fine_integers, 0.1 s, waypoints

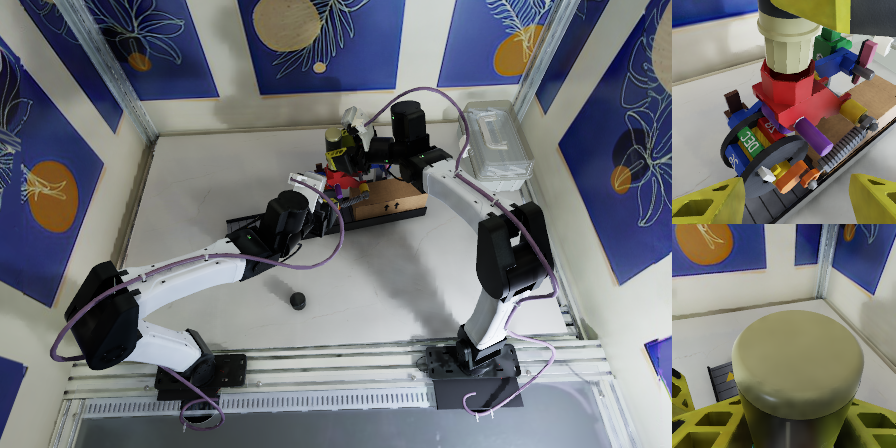R 406 -12 292, 32 92 -24, 95 -32 4, 35. L 321 22 224, 83 -40 -40, -42 -91 2, 51. Camera -196 -23 941, 53 1 -85, -3 -100 -3
40583,-1241,29202,-16364,-12152,-13235,3527,32132,2226,22373,23784,-5148,15562,5111

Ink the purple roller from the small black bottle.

40757,-1212,28820,-16578,-12019,-13225,2342,32157,2197,22301,23793,-5143,15535,5110
